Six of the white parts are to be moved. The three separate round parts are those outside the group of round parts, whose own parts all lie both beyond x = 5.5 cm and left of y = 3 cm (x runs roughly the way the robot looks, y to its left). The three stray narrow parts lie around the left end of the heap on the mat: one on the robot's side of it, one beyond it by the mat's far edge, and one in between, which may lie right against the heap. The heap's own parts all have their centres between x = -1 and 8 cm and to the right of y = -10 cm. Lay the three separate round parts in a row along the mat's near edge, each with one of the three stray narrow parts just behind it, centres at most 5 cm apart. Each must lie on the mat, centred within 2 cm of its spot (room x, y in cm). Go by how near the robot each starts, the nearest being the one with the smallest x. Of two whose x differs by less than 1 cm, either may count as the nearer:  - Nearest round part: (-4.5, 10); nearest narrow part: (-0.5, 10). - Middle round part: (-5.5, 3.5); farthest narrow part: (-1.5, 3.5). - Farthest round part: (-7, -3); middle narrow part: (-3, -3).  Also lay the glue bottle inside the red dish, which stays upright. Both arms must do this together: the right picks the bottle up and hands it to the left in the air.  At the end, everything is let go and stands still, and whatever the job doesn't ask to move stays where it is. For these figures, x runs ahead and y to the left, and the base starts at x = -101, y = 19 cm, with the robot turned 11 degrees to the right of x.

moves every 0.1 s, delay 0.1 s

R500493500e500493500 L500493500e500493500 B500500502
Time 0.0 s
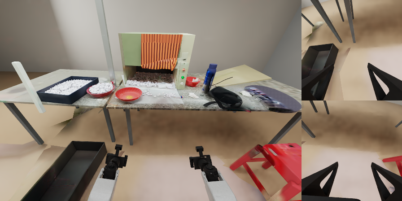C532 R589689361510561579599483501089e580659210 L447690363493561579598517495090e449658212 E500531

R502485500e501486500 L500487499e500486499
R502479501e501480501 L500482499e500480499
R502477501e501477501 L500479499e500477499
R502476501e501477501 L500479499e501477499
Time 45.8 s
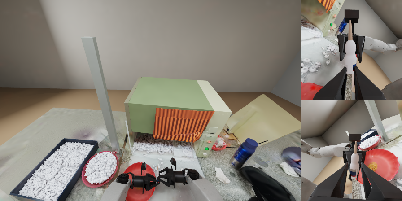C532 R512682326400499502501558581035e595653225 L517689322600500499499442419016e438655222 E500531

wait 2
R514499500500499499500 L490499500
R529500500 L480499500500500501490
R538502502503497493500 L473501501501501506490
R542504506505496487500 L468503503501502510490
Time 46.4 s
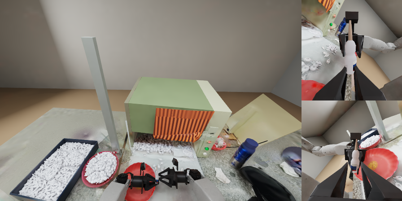C532 R517683325400500500500558582035e598652225 L514689321600501498499442419016e436654222 E500531

R532505506507494484500 L474505504502503514490
R522500509508494484500 L481505506503503516490
R515500507507494484500 L485503508505503518490
R515502506507493484500 L486502507505504518490
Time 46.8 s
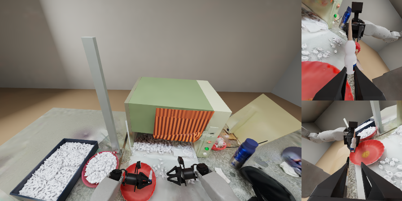C532 R528686327403521493505550586035e609648229 L504692323598521495508445417016e426652224 E500531

R517503507507493484500 L485503507504504519490
R519501509507494484500 L483504508504503519490
R518500509507494484500 L482503508504503519490
R518501508507494484500 L483503507504504519490
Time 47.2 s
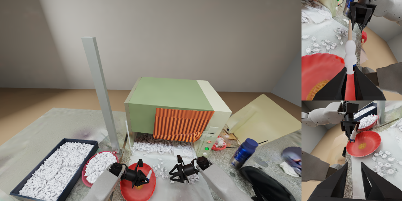C532 R533688328411543486506541591035e615643235 L499695325588546492517453414016e419648228 E500531

R517502508507494484500 L483503508504504519490
R518501509507494484500 L483502510505504519490
R518501509507494484500 L483502510505504519490
R518500509508494485500 L483502509504503519490
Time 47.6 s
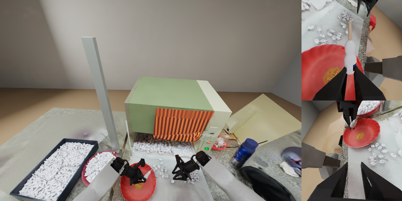C532 R539691330424563483506532595035e621639240 L494699327572569490523463410016e413644233 E500531

R518501509508494484500 L483502509504503519490
R517501508507494484500 L484502509504504518490
R517500509507494484500 L483502510505504518490
R517500509507494485500 L483501511505503519490
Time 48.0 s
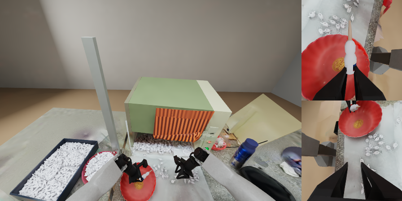C532 R545693332442580484503522598035e625634245 L488702329551586491527474407016e408640240 E500531

R518500509507494485500 L483501511505503519490
R518500508507494484500 L484501511504503519490
R517500508507493484500 L483501511504503519490
R517499509507493485500 L483500511504504518490
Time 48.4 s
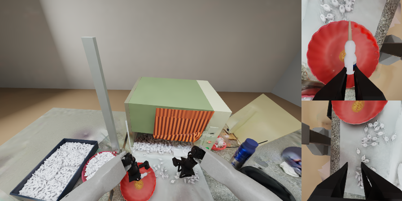C532 R551696334462592487497512599035e628630250 L482705331525597495527488405016e406637247 E500531

R517499509507494485500 L484508511504503517490e505496513
R517499508507494484500 L484517511504503516490e512502509
R515499507506495486500 L493526505502501509490
R511498507504496490500 L500527498499501503490
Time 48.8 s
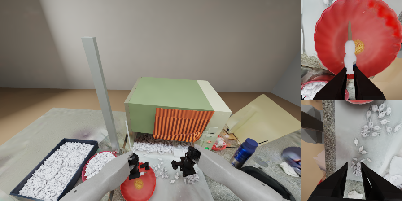C532 R557697336484599493489505599035e629626254 L476709336502600501524500403016e408635252 E500531

R510498506503497492500 L500523498500500501490
R508497504503499495500 L499514499e513509492
R506498503502499496500 L499511499e514510491
R507499502501499496500 L501512498
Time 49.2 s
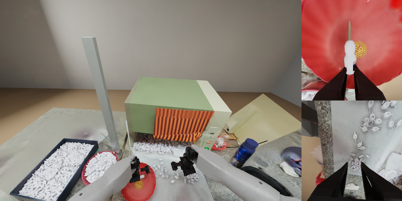C532 R559697338494600497486502599035e630625257 L475717336500600501524502403016e412639250 E500531

R505499502502499496500 L502513496
R505498502502499497500 L500510498
R504498502501499497500 L499508499e512507493
R504498501 L499508499e513508492
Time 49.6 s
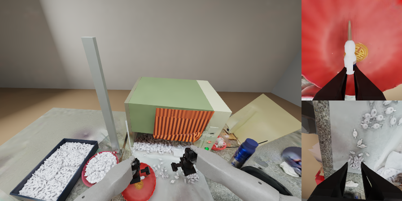C532 R560698338498600499484501599035e630624257 L476721335500600501524501403015e416641248 E500531

R503497502 L502510497
R502497501 L503510494
R502498501 L500505497499500501516
R502498501 L499501500500500501516e505502497
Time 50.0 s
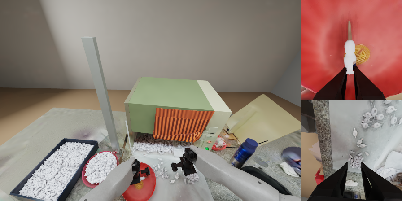C532 R561698338499600499484501599035e630624257 L476724335500600500524500403017e419643246 E500531

R502498501 L498500500500500500512e504501497
R502498500
R501498500 L500501497
L499501498
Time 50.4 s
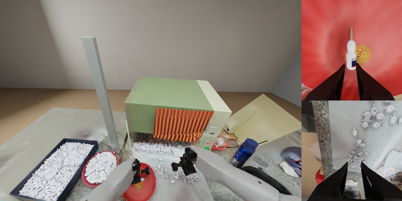C532 R561698339499600499484501599035e630624258 L476723336500600501524501403030e420644246 E500531

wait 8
L500498500
hold
hold
hold
L500498500
hold
L500498500
hold
hold
hold
hold
hold
R501503503500505500495 L500484500
R503508506500511500495 L499470500
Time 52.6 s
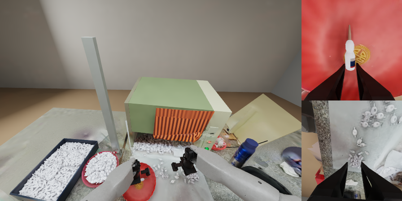C532 R562698339500600499485501599034e630624258 L476724335500600500524500403030e419644246 E500531

R502511507500513501500 L496461502500501500500
R500512506500513501500 L493458505501502501500e488492500
R499512503499512501500 L492462505e491495498
R499512504499513501500 L489466500502504500540
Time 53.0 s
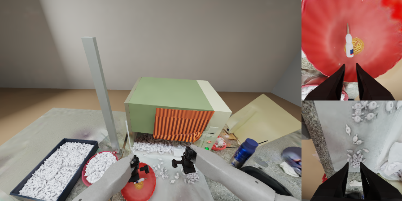C532 R564702342500600500503500600030e627626257 L474710335499600500523500403030e414641246 E500531

R500511506500513501500 L486471490499508499540
R500511506500512501500e484514493 L478472493500508500527
R500512505499513501500e481516492 L470475496501509501508
R499516504499515500500 L469477495501511501500e474484490
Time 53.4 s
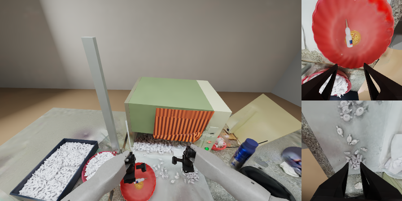C532 R565705346500600500521500598030e622630256 L468700332499600500513500401069e406637245 E500531

R497515501499512500500 L474482494500509500500e478487490
R499514504500513501500 L478487493500507500500
R502513508500515501500 L481490492499507500500
R501509505499511501500e479513493 L487492495500505500500
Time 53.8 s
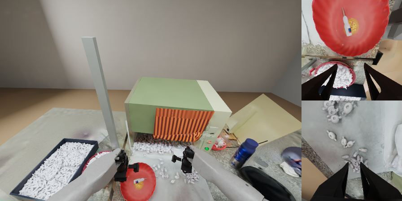C532 R566711348500600500540500592030e616635254 L458693331499600500501500400070e397632242 E500531

R497511500499506501500e479514492 L494495498
R494515498500505501500 L500497500
R494516496499504501500 L503498499e497494504
R497512498499503501500 L503498500e496493505
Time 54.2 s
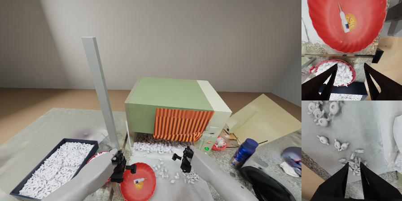C532 R566715350500600500549500587030e609640253 L455692330499600500498500400070e394630241 E500531

R500507501e485507495 L501497501
R500505502e484508494 L499495504
R496507499 L500497502
R493511493
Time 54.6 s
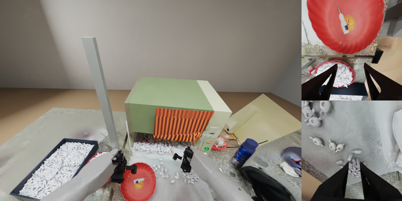C532 R568718352500600501552499586030e605642252 L456692330499600500498500400070e394629242 E500531

R497509496
R499503499e490504496
Re491503497
R496501498
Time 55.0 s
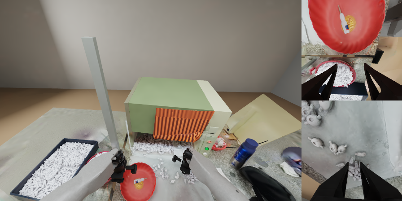C532 R567721351500600500552500586030e602644251 L456692330499600500498500400070e393629242 E500531

R496501497
R497500498
hold
hold
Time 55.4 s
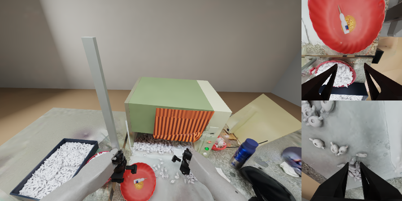C532 R566721350499600499551501586030e601644250 L456692330499600500498500400070e393629242 E500531

hold
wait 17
R500502499
R500504499
R499505499
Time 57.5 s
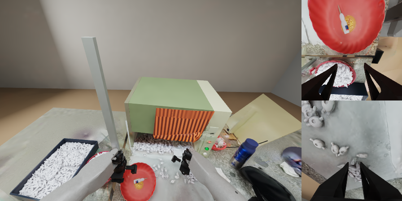C532 R566722350499600499551501586030e600645250 L456692330499600500498500400070e393629242 E500531

R498506498e486505495
R498506499e483506494
R495507496
R493507495
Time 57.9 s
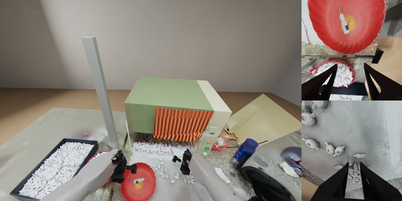C532 R567724350500600501552500586030e597646249 L456692330499600500498500400070e393629242 E500531

R498506498
R500504500e486503497
R499503500e484504496
R494503498
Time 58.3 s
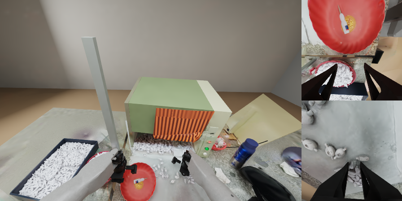C532 R567726350500600500552500586030e594648248 L456692330499600500498500400070e393629242 E500531

R493504495
R498503498
R500503499e488502497
R500500500
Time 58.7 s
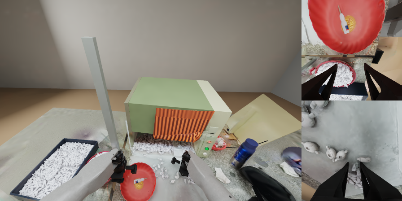C532 R566727350499600500551501586030e591648247 L456692330499600500498500400070e393629242 E500531

R500500500
hold
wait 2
Re501500499
R499499499500500500477
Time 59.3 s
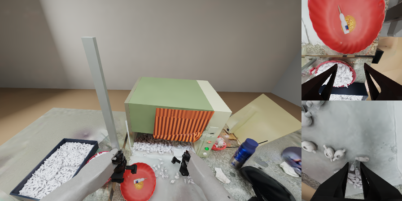C532 R567727350499600500552501586030e588649247 L456692330499600500498500400070e393629242 E500531

R500499499500500500477
R502499502501500499488
R503499503502500499495
R503499503502500499495
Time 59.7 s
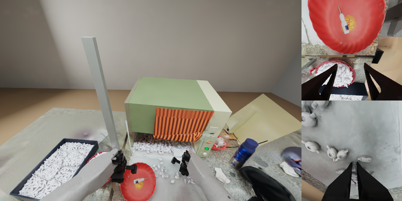C532 R566727349498600498552503586012e588649247 L456692330499600500498500400070e393629242 E500531

R503499503
R503494503
R503489503
R502482502
R503476502e500502496
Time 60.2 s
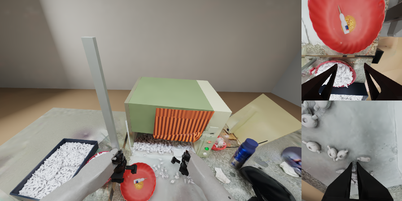C532 R565725350498600499551502586012e589649246 L456692330499600500498500400070e393629242 E500531

R505483502e497502496
R501493501
R496499498
R497499499
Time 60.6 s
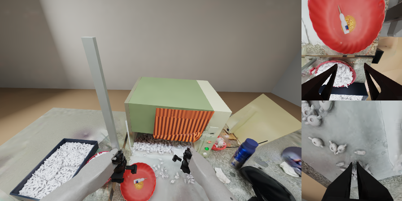C532 R567720350499600500552500586012e589649246 L456692330499600500498500400070e393629242 E500531

R498498500
R499497501
R500498501
R500498501
R500498500
R500498500
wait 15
R497498494500495500490
R495497488500490500490
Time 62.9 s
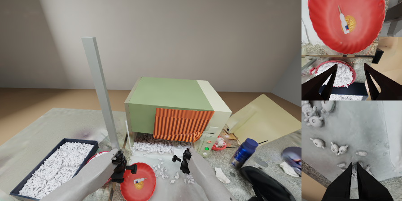C532 R566720350499600500551501586012e589650245 L456692330499600500498500400070e393629242 E500531

R493498480500486500490
R495499476499485499490e508503481
R494498473499483499490e510502479
R490498472500481499490
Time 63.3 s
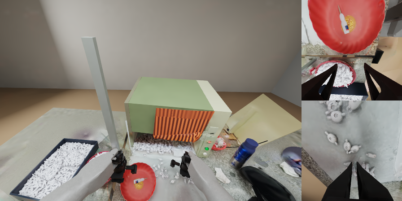C532 R563719343499600500533501594012e592651240 L456692330499600500498500400070e393629242 E500531

R489497470500480500490
R493497471500480499490
R493498472499481499490
R493497474499483499490
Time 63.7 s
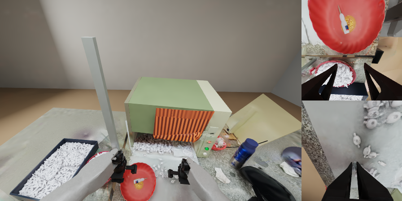C532 R557719332499600500505500600012e598651233 L456692330499600500498500400070e393629242 E500531

R494501479500486500490e519494492
R496504483500488500490e517494495
R502503491500493499490
R504504499
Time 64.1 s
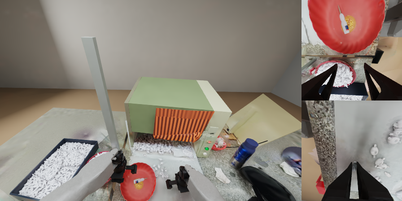C532 R553720323499600498486502599012e603650229 L456692330499600500498500400070e393629242 E500531

R502507501
R501509500
R500508500
R498506500
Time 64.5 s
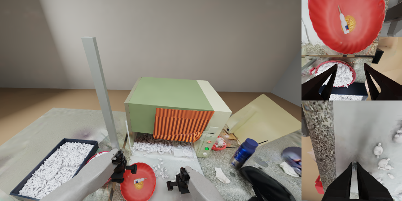C532 R554723323500600499485501599012e603650229 L456692330499600500498500400070e393629242 E500531

R499506500
R499506500
R499505500
R499503500500499500514
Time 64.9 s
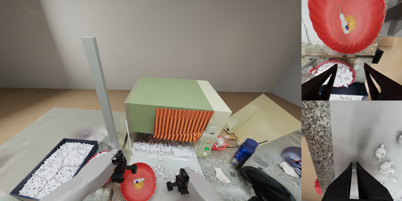C532 R554726323500600499485501599012e602650229 L456692330499600500498500400070e393629242 E500531

R499500500500499500513
R499499500500500500511
hold
hold
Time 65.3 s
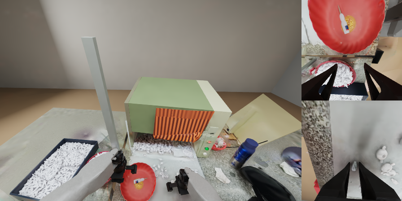C532 R554727323499600499484501599023e602650229 L456692330499600500498500400070e393629242 E500531

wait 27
R501484500
R501469501500499500500
R505471512501491500500
R511481524501485500500
R515489531501483499500
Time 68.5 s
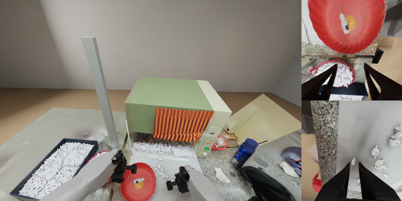C532 R553719325499600499476501597023e605649231 L456692330499600500498500400070e393629242 E500531

R514492531501483499500
R512494530500482500500e511485530
R512494529500483500500e510484530
R516492532501483499500
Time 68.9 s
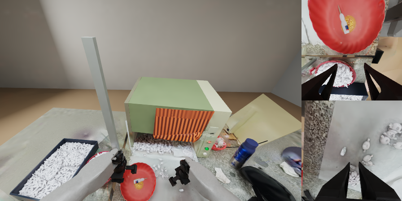C532 R557718335499600498451501587023e607645241 L456692330499600500498500400070e393629242 E500531

R516491533501483499500
R513492531500483500500
R511493529500483500500
R511493528500483500500
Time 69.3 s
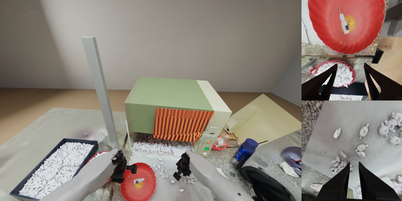C532 R562717346500600499431501572023e609640251 L456692330499600500498500400070e393629242 E500531

R511493526501485500500
R508494519501491500500
R506500513500494499500
R505505509500494499500
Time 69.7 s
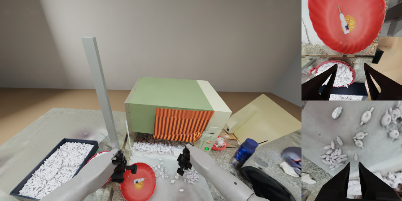C532 R565715355499600500419500558023e609637258 L456692330499600500498500400070e393629242 E500531

R503507507500495500500
R501504505
R501503503
R500502503
